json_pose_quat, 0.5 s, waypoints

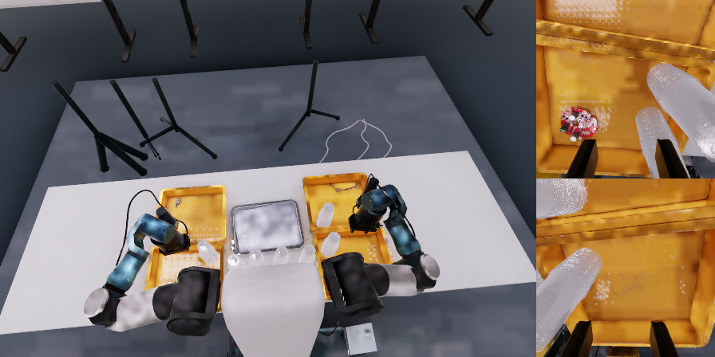R 253 -387 203, -12 10 -99, -14 -99 -8, 48. L 241 366 202, 0 -5 -100, 14 -99 5, 48. Camera -145 6 1334, 52 -2 -85, -9 -100 -2
{"right": {"position": [0.253, -0.387, 0.203], "rotation": [0.044, -0.995, 0.068, 0.065], "gripper": 0.048}, "left": {"position": [0.241, 0.366, 0.202], "rotation": [0.027, 0.997, 0.069, -0.004], "gripper": 0.048}}

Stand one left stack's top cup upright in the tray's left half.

{"right": {"position": [0.257, -0.375, 0.223], "rotation": [0.067, -0.994, 0.068, 0.059], "gripper": 0.020}, "left": {"position": [0.241, 0.365, 0.208], "rotation": [0.030, 0.999, -0.006, 0.020]}}
